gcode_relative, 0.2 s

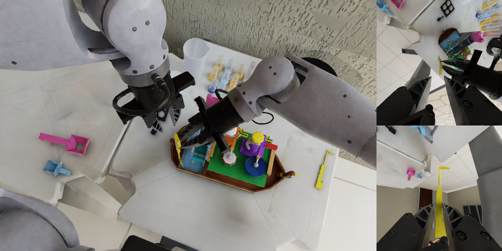R 281 93 327, -61 61 -50, -73 -68 7, 11. L 271 113 424, -16 -21 -96, 79 -61 0, 26. Camera 100 12 897, 37 13 -92, 34 -94 0

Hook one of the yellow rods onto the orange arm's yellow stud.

T1 G91 G1 X-0.6 Y3.0 Z2.9 A1.0 B-0.8 C3.0 S0.0
T2 G91 G1 X0.1 Y-0.1 Z0.1 A0.0 B0.0 C0.0 S24.2
